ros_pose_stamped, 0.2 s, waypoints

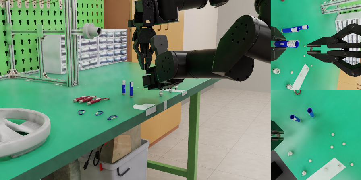R 439 32 119, 0 -1 -100, -63 -77 1, 7. L 406 72 62, 73 -59 -35, -63 -78 0, 13. Camera -173 1087 297, 51 -83 -22, -85 -53 0
right_pose: {position: {x: 0.4391, y: 0.0319, z: 0.1193}, orientation: {x: 0.942, y: -0.336, z: 0.000, w: 0.006}}
right_gripper: {position: 0.0073}
left_pose: {position: {x: 0.4059, y: 0.0717, z: 0.0616}, orientation: {x: 0.773, y: -0.275, z: 0.540, w: 0.190}}
left_gripper: {position: 0.0126}

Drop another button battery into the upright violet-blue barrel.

right_pose: {position: {x: 0.4259, y: 0.0486, z: 0.1292}, orientation: {x: 0.944, y: -0.331, z: 0.001, w: 0.000}}
right_gripper: {position: 0.0000}
left_pose: {position: {x: 0.4060, y: 0.0718, z: 0.0613}, orientation: {x: 0.772, y: -0.275, z: 0.540, w: 0.190}}
left_gripper: {position: 0.0000}
